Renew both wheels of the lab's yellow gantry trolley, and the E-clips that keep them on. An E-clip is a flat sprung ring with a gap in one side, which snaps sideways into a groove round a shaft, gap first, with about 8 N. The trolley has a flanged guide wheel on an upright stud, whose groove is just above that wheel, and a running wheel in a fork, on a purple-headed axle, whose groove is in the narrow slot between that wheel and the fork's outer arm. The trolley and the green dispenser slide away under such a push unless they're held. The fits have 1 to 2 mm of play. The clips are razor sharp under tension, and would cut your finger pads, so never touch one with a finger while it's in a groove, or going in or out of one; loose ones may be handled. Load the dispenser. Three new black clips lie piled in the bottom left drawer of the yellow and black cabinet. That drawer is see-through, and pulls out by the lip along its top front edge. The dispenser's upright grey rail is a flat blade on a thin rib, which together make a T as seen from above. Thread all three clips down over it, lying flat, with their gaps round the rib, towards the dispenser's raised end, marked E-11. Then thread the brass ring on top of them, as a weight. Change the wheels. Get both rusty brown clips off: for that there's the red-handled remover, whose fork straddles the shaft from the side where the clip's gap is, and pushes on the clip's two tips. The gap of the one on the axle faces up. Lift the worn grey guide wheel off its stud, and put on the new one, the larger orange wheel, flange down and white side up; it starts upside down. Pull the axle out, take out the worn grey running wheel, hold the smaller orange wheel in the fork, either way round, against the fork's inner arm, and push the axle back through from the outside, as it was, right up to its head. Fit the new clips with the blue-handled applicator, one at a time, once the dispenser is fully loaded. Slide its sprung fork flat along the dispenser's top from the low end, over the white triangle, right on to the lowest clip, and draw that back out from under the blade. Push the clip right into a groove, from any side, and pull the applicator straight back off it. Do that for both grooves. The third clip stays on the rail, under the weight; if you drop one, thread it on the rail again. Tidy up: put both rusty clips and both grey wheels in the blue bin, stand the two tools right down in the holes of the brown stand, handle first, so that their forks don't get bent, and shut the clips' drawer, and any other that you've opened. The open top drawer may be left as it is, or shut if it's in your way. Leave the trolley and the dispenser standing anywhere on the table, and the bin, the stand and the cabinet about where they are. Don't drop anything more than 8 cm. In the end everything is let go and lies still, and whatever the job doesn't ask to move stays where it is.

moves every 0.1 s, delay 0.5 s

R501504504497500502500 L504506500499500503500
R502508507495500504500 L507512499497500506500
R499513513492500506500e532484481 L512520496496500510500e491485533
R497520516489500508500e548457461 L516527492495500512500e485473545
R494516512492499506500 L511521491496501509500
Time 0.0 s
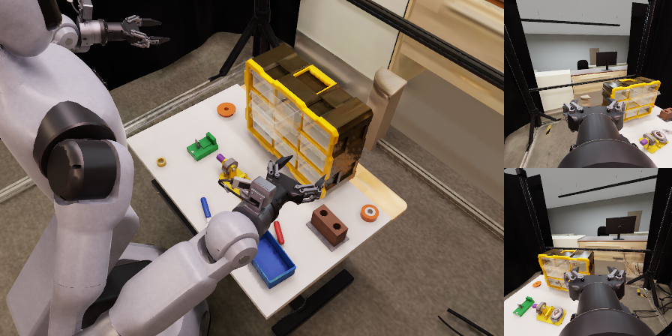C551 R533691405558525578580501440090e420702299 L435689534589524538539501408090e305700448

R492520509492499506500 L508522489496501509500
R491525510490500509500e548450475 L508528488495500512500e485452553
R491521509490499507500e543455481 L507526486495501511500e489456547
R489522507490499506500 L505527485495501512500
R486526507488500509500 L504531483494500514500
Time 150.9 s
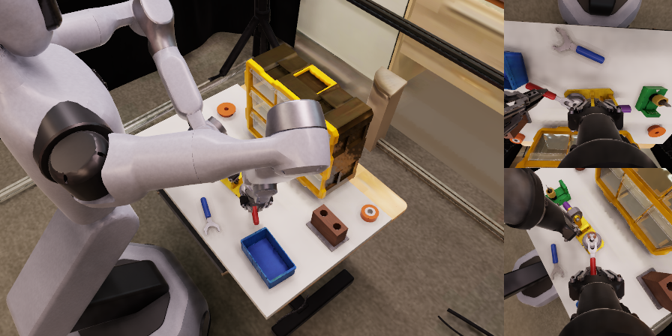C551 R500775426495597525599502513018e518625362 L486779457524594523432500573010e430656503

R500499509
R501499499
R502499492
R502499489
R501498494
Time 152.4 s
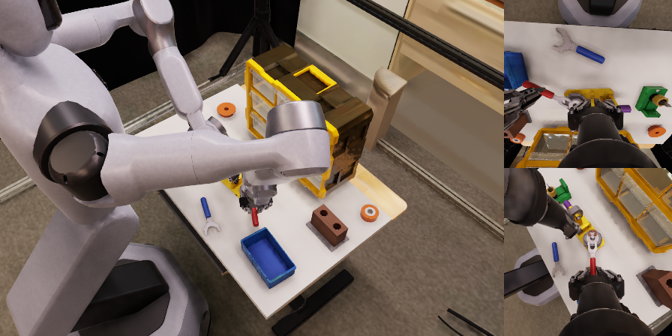C551 R500774424495597524599502513018e517625360 L486779457524594523432500573010e430656503

R502498501
R502498501
R502498501
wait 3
R501496492
R502492485
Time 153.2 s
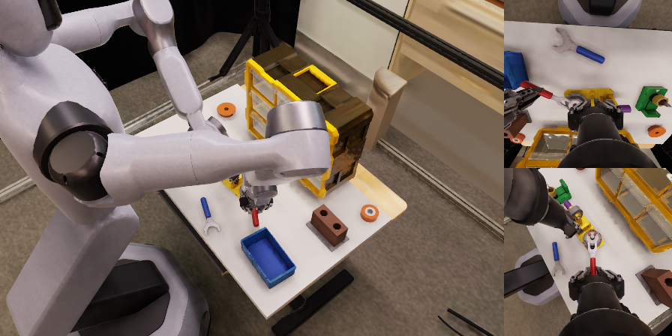C551 R501773424495597525599501513018e517623358 L486779457524594523432500573010e430656503

R503483477
R504476473
R505465473500501500490
R505456475500502500490
R506455482e477470457
R505459486501502499490
R504468491
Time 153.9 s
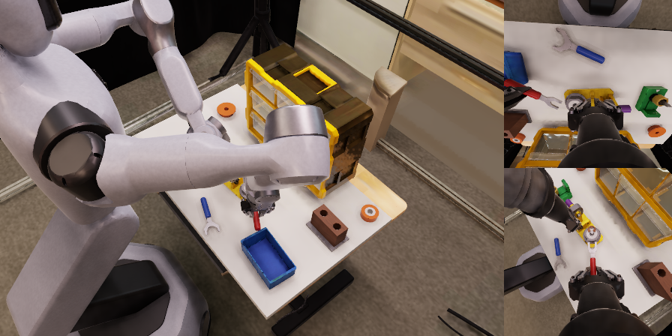C551 R502767415495597525599501513018e514617349 L486779457524594523432500573010e430656503

R502476494e485479492
R506478493e486477498
R510477491
R514467495
R516457500
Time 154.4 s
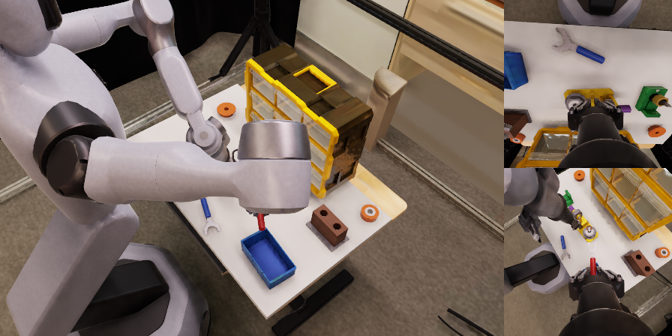C551 R504747406496597526599501510018e504604331 L486779457524594523432500573010e430656503

R515459510501498496490e478469504
R511466515502496493490e482471511
R504480511503491490490
R501489508504488487490
R498494505504488487490
